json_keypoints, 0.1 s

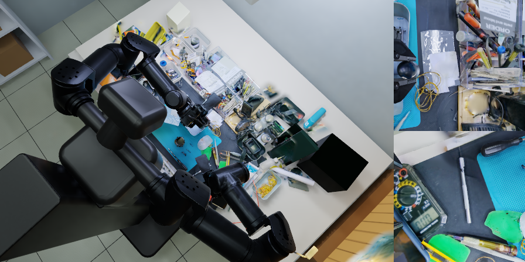R 136 -266 69, 1 0 -100, 92 -39 0, 68. L 344 -30 89, 35 -5 -93, -12 -99 1, 24. Camera 32 -283 1234, 21 20 -96, 70 -72 0
{"right": {"points": [135.3, -266.1, 188.9, 95.3, -248.8, 68.7, 176.7, -282.7, 69.1]}, "left": {"points": [301.3, -24.3, 201.4, 341.0, -51.6, 89.4, 346.1, -8.3, 89.1]}}

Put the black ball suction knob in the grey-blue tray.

{"right": {"points": [135.2, -266.1, 188.9, 95.5, -248.9, 68.7, 176.6, -282.7, 69.2]}, "left": {"points": [270.6, -10.5, 197.7, 309.4, -33.1, 85.3, 314.4, -0.8, 85.2]}}
